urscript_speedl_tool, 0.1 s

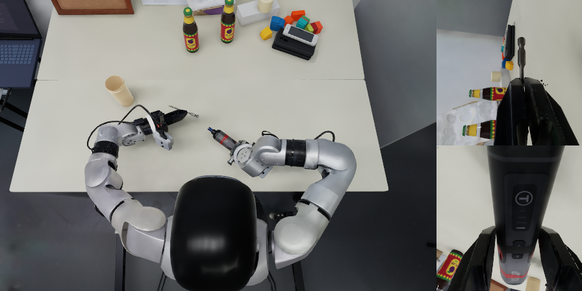R 63 742 210, -14 88 45, -59 29 -75, 36. L -99 711 313, 90 17 41, -8 97 -21, 3. Camera 808, 1 96 29, 100 -1 0

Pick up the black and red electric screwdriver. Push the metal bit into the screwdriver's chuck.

speedl(in_tool([-0.029, 0.020, 0.004, -0.08, -0.05, -0.24]), a=5) # right
rq_move(255) # right
speedl(in_tool([0.027, 0.006, 0.012, -0.16, 0.23, 0.39]), a=5) # left
rq_move(255) # left
